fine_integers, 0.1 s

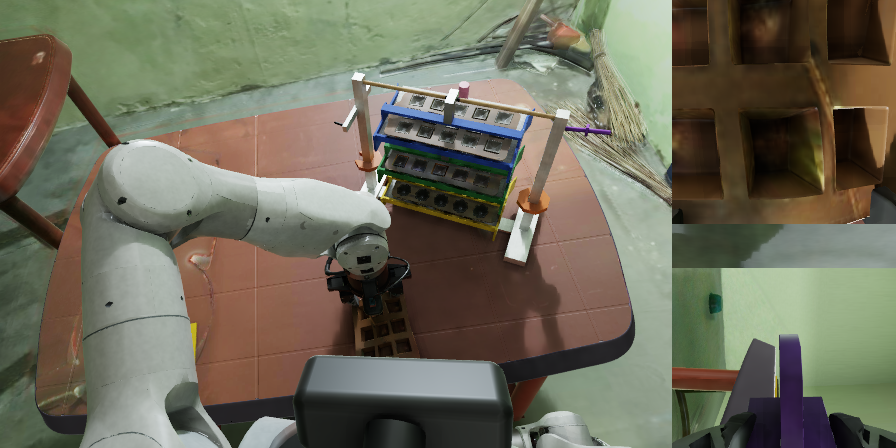R 104 3 8, -14 99 1, -1 -1 100, 32. L 375 69 18, 0 1 -100, -20 98 1, 57. Camera -4 -11 851, 54 17 -82, 9 -99 -14
10415,326,823,1627,-21475,-21619,3185,37469,6941,1819,-3123,31232,103,5683

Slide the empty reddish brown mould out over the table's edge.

10904,196,802,1648,-21473,-21598,0,37461,6991,1845,-3162,31227,87,5616
